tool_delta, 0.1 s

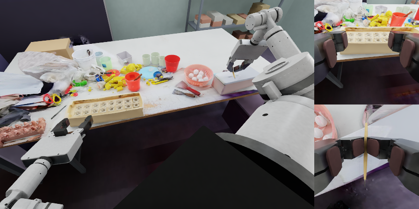R 545 644 912, 6 92 38, 99 0 -16, 10. L -402 612 447, -10 42 90, 99 0 11, 102. Base. Head -42 48. Camera 804, -1 74 67, 100 1 0

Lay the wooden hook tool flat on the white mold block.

R498495512501500500499 L500500500 B500500500
